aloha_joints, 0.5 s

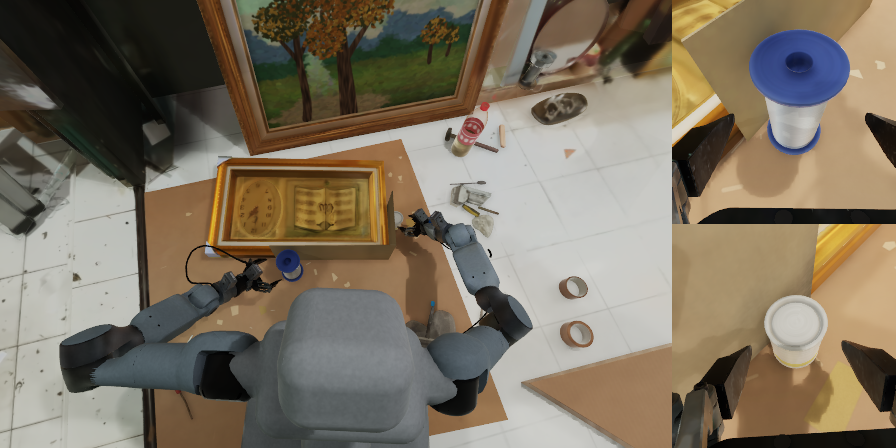R joints -35 50 -16 55 26 -8 -38, 573 -258 100, 47 51 -72, 73 -68 -1, 72. L joints 70 -14 20 -97 -43 -16 12, 333 254 168, 51 -61 -61, -76 -64 0, 96. Camera 16 10 1446, 37 1 -93, 3 -100 0
[1.222, -0.252, 0.356, -1.687, -0.758, -0.280, 0.205, 0.95, -0.606, 0.874, -0.272, 0.953, 0.449, -0.138, -0.659, 0.71]

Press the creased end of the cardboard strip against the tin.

[1.222, -0.252, 0.356, -1.687, -0.758, -0.280, 0.205, 0.95, -0.633, 0.739, -0.224, 1.108, 0.497, -0.209, -0.691, 0.72]
